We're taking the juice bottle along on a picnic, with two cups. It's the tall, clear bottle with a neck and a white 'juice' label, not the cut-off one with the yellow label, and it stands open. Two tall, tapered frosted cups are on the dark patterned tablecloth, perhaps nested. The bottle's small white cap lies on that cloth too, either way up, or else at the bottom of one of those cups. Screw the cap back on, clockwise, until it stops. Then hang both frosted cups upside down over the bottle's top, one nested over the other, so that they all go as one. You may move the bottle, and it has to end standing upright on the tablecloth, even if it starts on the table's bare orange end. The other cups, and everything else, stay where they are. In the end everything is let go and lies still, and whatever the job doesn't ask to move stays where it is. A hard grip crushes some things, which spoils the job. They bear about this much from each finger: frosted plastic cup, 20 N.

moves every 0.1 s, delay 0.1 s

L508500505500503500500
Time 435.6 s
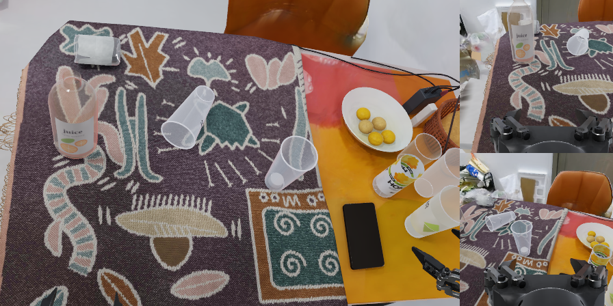C558 R621646305467557575591500540090e654577161 L490684286504559581600494500090e483609144

L515500511501505499500
L531500523502511498500
L544502532503516498500e472527534
L551501538505519498500e471531543
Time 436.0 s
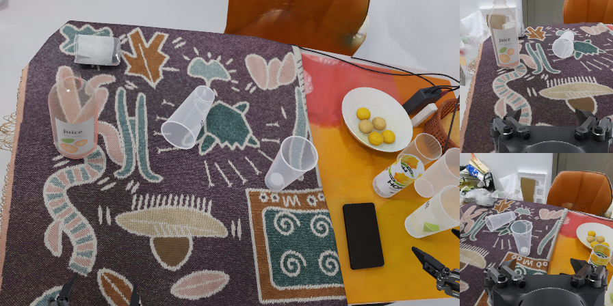C558 R621646305467557575591500540090e654577161 L499684293514557581599492488090e479614150

L554502538505520498500
L553502538505519498500
L552502539505518498500
L552503539506518497500
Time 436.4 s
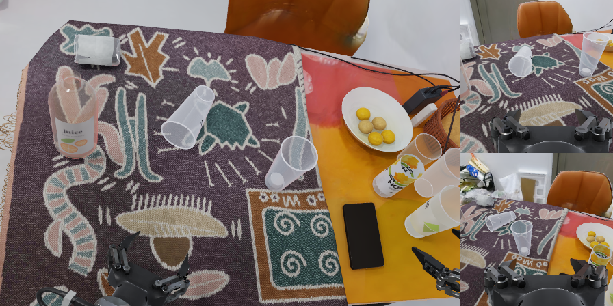C558 R621646305467557575591500540090e654577161 L524684311541549577590491458090e470628172

L552503539507518497500
L552504539507518497500
L553503539508518497500
L551505540508517497500
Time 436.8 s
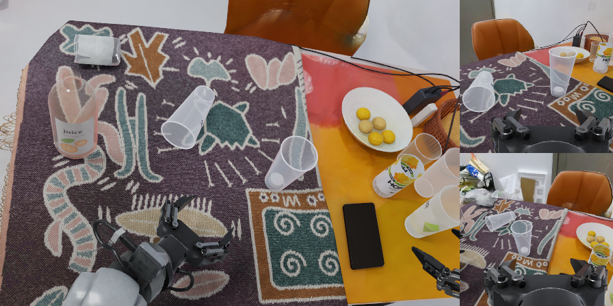C558 R621646305467557575591500540090e654577161 L543683325561539569577492437090e470637193

L552507539508516496500
L547512536505510498500
L542518532502505500500
L531516521e513500535
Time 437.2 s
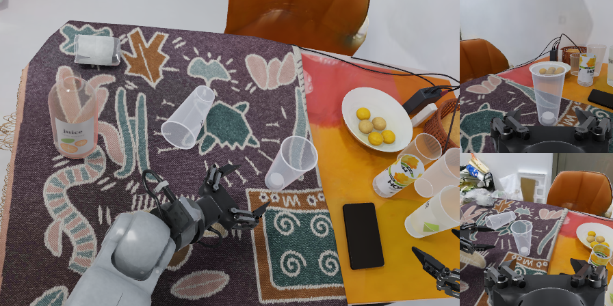C558 R621646305467557575591500540090e654577161 L563686341574530560564497423090e476641216

L517514513e503498525
L505510505
L501504502
hold
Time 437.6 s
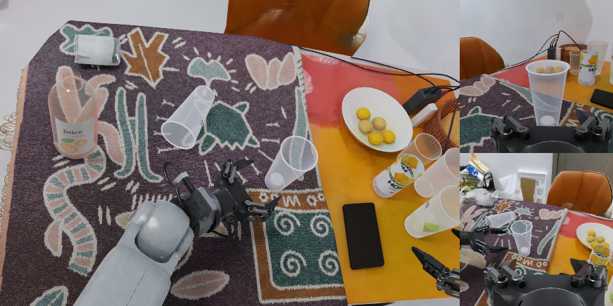C558 R621646305467557575591500540090e654577161 L569690346575530559563497422090e479641226

L501499501
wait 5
L506501504500500500495
L510502507500500500495
L520505514500500500495
L525510519e514495530
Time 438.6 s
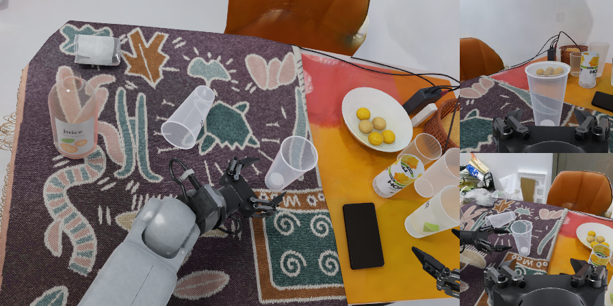C558 R621646305467557575591500540090e654577161 L572690349575530559563497422085e481641229

L524510517e510494530
L517511513
L512509508
L508506506
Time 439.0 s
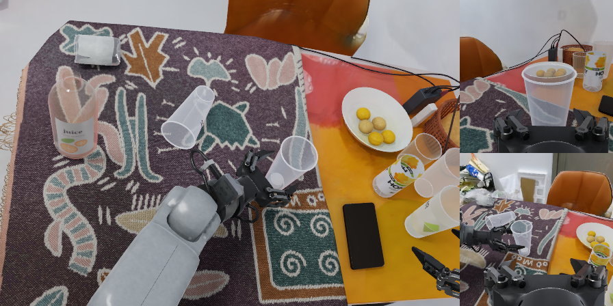C558 R621646305467557575591500540090e654577161 L581693356575529559563497422084e486639238

L502504503500500500495e496496510
L500502501500500500495e493497507
L498503499500500501491
L497503500499500501491
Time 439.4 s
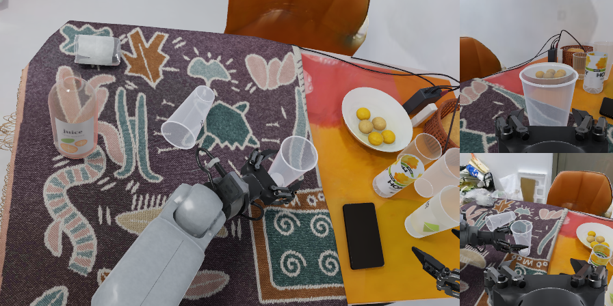C558 R621646305467557575591500540090e654577161 L583694357575529559563497422079e487638242

L498502499499500501491
L498501499500500501491
L498500500500500500491
L498501499500500500491
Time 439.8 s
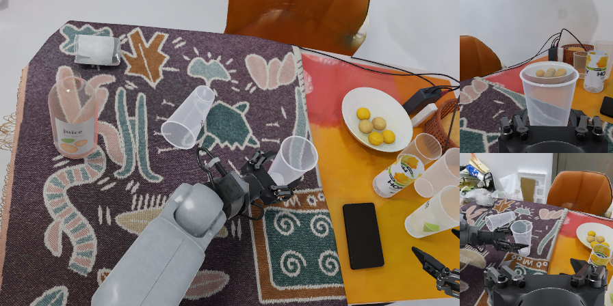C558 R621646305467557575591500540090e654577161 L583694357575530559563497422067e487638242

L498502499500500500491
L498502499500500500495
L498502499500500501495
L498502499500500501495
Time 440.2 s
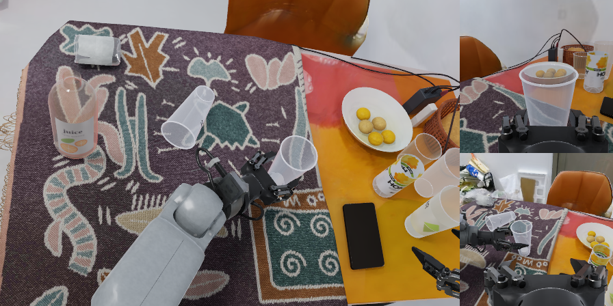C558 R621646305467557575591500540090e654577161 L583694357575529559563497422065e487638242

L498502499500500500506
L498502499
L498502499
L498502499
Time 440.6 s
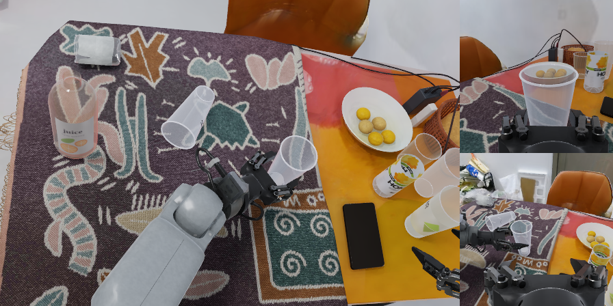C558 R621646305467557575591500540090e654577161 L583694357575529559563497422065e486638242

L498502499
L498502499
L498502499
L498502499
L498502499
L498501500
L499501500
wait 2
L499494500
L499488500
L492476502508502507500
L486467503517505514500e465492505
L481466504525507520500e457487510
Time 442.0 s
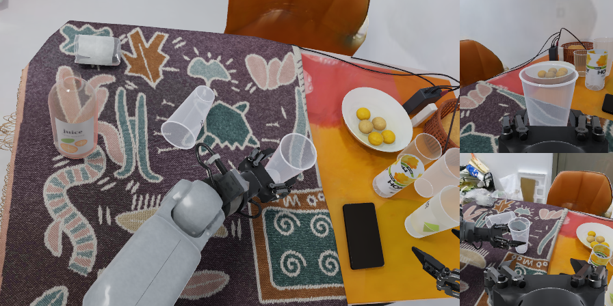C558 R621646305467557575591500540090e654577161 L579690357573532560562507421065e481638241

L480470504530510525500
L478483503531511527500
L474493505530510528500
L476507503528511529500
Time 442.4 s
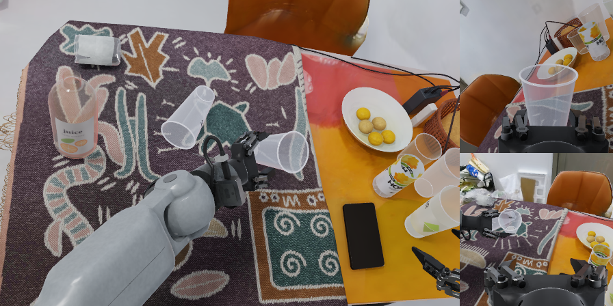C558 R621646305467557575591500540090e654577161 L568683359568535565538559429065e465632244

L479515503528511529500
L481522503527511530500
L480528502526511531500
L483526503524511529500
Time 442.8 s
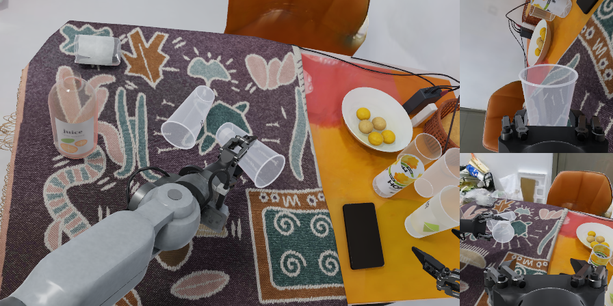C558 R621646305467557575591500540090e654577161 L558690360562538569493590457065e458627248

L485526502521510528500
L492519502514507520500
L499511501508505511500
L504501499510503507500e505504499
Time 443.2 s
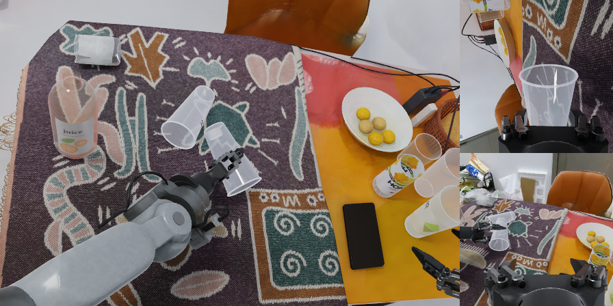C558 R621646305467557575591500540090e654577161 L552700360556542571455588484065e457624251

L504496497513501507500e505506494
L507497492513500506500
L509495491514501506500
L509496490515501507500
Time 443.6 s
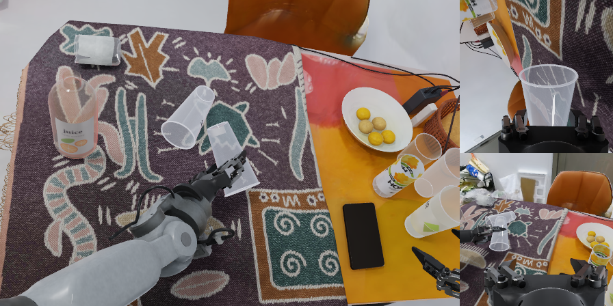C558 R621646305467557575591500540090e654577161 L552699360552534578446584499065e459626250

L508496489515500507500
L508497489513501506500
L508497491511501505500e510511487
L505497495508500504500e509511485
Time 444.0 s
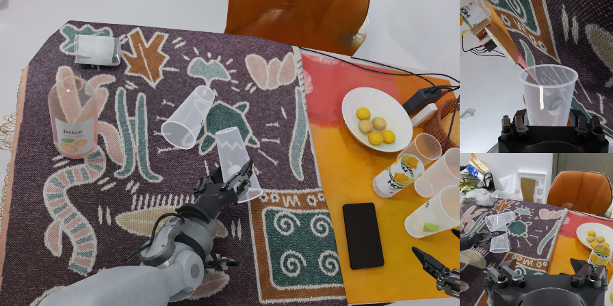C558 R621646305467557575591500540090e654577161 L554696356550521584437575519065e462629248

L503498496504499502500
L501498500
L501498502
L499497508e505506491
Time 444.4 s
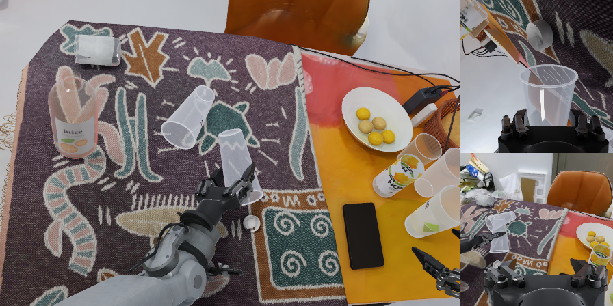C558 R621646305467557575591500540090e654577161 L555696356549520585435573520065e464631245

L496495513e505506491
L492494517
L493493518
L495493516
